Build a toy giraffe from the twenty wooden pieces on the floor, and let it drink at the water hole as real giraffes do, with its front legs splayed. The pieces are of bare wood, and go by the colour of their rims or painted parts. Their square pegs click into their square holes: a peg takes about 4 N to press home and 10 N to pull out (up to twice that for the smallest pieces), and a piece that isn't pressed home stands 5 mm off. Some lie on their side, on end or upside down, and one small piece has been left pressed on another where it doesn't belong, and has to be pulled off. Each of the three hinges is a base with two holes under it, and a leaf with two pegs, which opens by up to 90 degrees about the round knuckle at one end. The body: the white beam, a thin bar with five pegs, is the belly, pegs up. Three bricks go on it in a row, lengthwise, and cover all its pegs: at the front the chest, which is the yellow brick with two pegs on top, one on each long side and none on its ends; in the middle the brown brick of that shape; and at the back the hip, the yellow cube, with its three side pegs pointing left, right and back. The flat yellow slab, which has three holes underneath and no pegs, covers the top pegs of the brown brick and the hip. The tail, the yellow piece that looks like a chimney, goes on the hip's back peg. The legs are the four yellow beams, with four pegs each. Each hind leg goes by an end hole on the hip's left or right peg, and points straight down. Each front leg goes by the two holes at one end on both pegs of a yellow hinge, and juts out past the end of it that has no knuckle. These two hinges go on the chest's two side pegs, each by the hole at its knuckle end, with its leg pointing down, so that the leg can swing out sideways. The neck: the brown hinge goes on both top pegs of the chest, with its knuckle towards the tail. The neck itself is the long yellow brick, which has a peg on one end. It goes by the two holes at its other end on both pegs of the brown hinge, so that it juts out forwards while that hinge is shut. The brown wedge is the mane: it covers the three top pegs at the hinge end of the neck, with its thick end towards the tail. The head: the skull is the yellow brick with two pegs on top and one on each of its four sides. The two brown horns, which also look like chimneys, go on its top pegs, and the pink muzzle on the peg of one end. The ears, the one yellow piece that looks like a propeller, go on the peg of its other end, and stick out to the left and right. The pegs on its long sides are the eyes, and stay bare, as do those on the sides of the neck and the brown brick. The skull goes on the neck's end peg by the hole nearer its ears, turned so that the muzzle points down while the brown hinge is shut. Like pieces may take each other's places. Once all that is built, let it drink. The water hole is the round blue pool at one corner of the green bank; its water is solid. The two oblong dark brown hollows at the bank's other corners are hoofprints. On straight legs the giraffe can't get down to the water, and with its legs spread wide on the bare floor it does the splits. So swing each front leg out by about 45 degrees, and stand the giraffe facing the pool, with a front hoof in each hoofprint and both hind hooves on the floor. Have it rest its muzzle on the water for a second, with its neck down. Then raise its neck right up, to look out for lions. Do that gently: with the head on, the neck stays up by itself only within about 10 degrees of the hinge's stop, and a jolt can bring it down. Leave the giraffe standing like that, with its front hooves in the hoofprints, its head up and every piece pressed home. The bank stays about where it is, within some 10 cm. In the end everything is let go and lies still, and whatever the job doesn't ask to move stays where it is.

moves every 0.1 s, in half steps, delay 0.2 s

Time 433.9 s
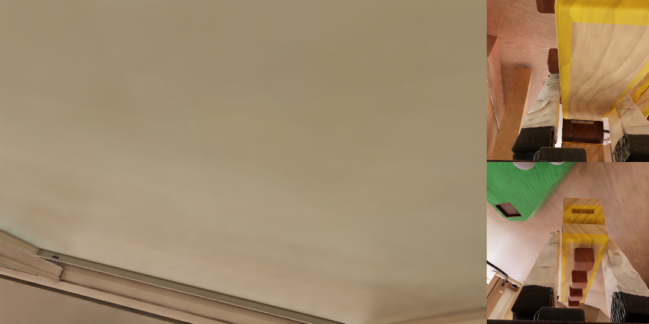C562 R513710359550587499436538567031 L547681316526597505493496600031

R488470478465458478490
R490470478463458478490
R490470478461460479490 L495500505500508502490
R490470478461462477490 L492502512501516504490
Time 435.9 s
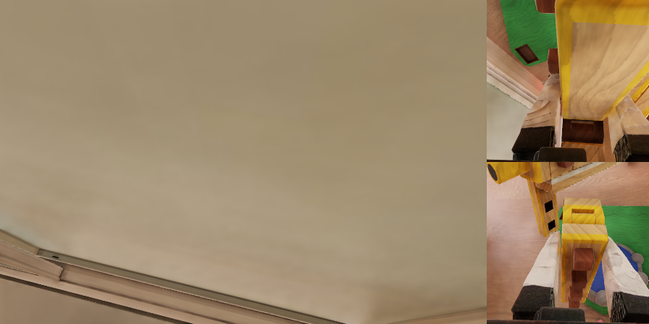C562 R501688340597521494489520403031 L534683331510599490577499564031

R529490503 L481504528498536502490
R517492505 L481504528498536500490
R511494502 L481504530496536501490
R511494502 L481504530496536501490
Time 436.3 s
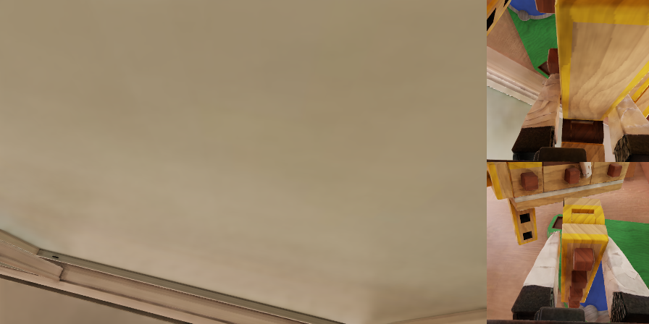C562 R503687338598518493491514401031 L530684335506599486591501542031

R511494502 L483506530498536500490
R511494502 L483506530496536501490
R508496500 L481504528494534501490
R504498501 L482504532496534499490
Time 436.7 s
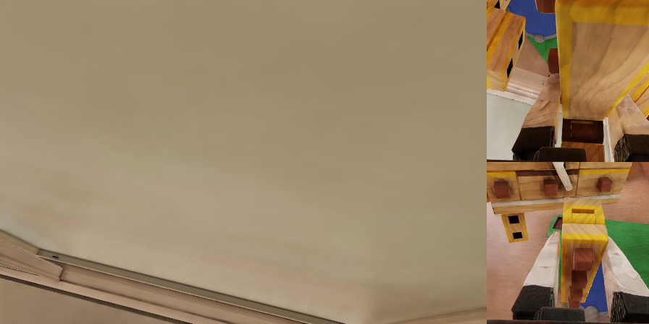C562 R504687338598518494491514401031 L526684340501598482599502516031

L485504527498528498490
L488504521498522500490
L494502511498510500490
L497500507
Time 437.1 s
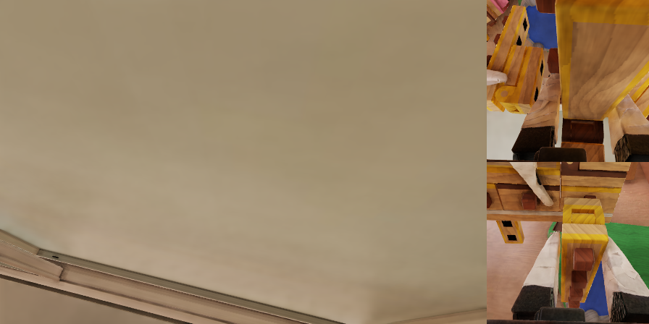C562 R505686338598518494491514401031 L523685344498598480600501494031

hold
hold
hold
hold
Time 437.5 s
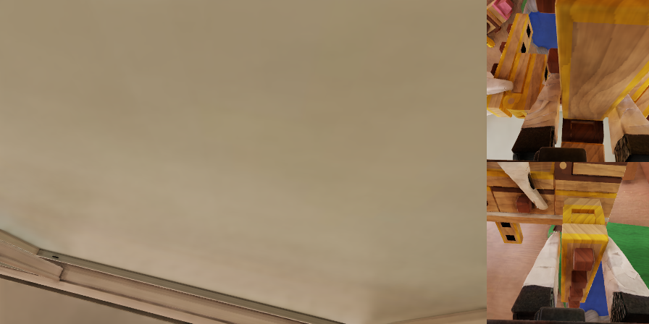C562 R505686338598518494491514401031 L523685345497598479600501490031

R499508496502500500490
R499514494
R499516492504500501490
R499512496
R503504495
R508500499
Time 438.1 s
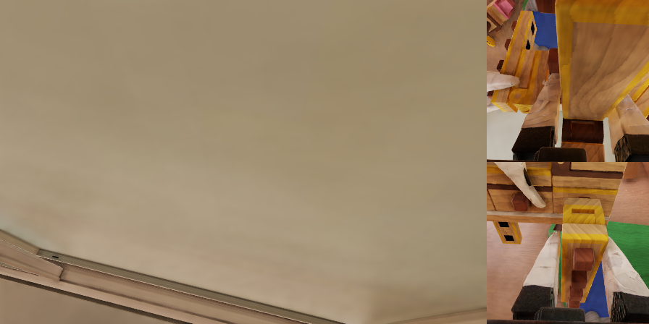C562 R506688338598518494492515401031 L523685345497598479600501491031

R508500499
R508500499
R506500497
R503500495
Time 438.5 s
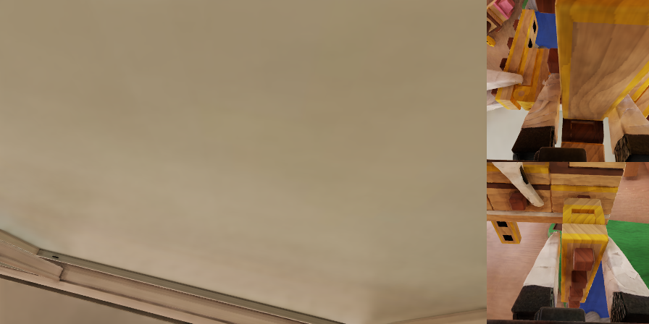C562 R506688338598518494492516402031 L523685345497598479600501491031

R502500498
hold
hold
hold
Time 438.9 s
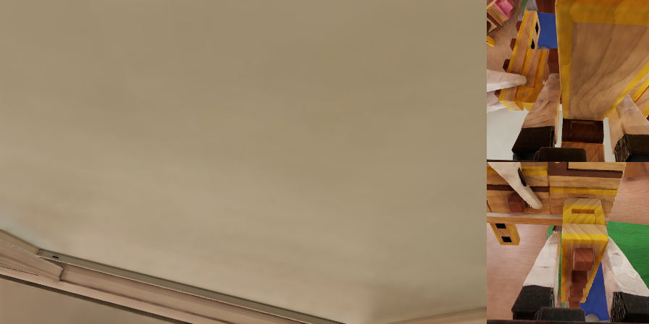C562 R507688338598518494491516402031 L523685345497598479600501491031

hold
R495500497
R489500496
R489500496
R496498499
R500498498
R502498498
R502500498
hold
R502502498
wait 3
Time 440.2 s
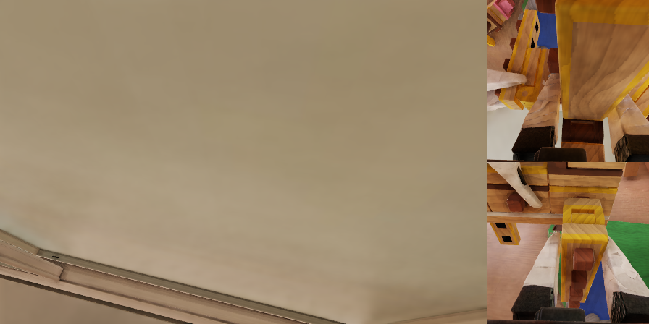C562 R507688338598518494491516402031 L523685345497598479600501491031

hold
R500498498
hold
R502498498
hold
R502500500
R504500499
R504500499
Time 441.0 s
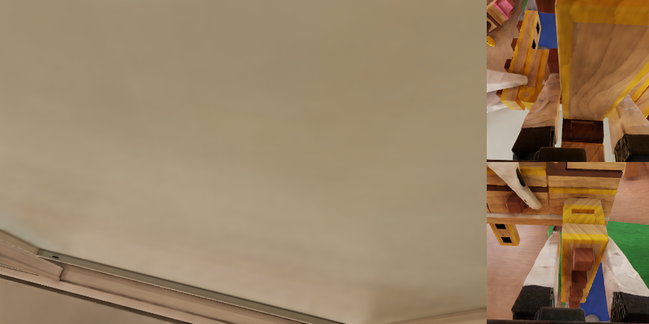C562 R507688337598518495492516402031 L523685345497598479600501491031

R504498499
R504500499
R504500499
R508500500
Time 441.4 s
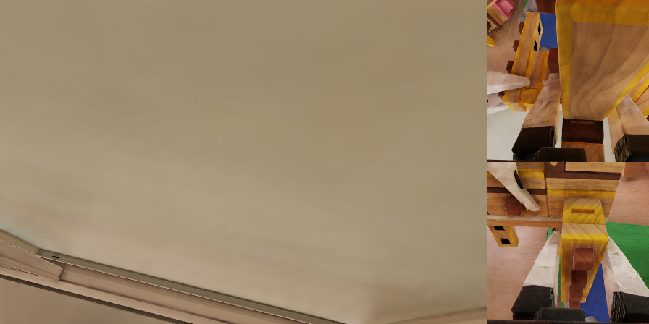C562 R508688337598518494491516402031 L523685345497598479600501491031

R512500498
R508500499
hold
hold
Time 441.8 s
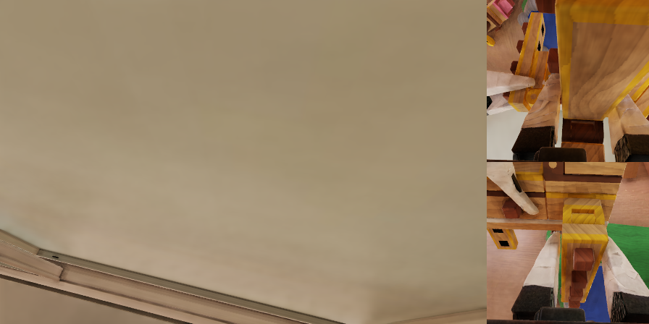C562 R509688337598518494491516402031 L523685345497598479600501491031

hold
R508498500499500494490 L494500501500502502490
R512496500499498492490 L488500502503502504490
R514496501497498494490 L483498505
R514492497 L478498504503502506490
